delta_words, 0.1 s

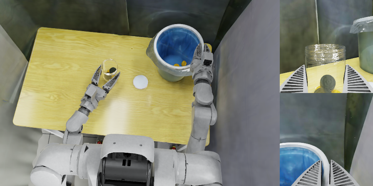R 299 1045 572, 16 37 91, 98 0 -18, 18. L -149 1177 507, 46 8 89, 89 4 -46, 90. Camera 1293, 0 95 31, 100 0 0

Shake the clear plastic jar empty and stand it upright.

R right 0 tipaway 0 close 5 L down 22 tipnear 1 ccw 1 tipright 1 close 11
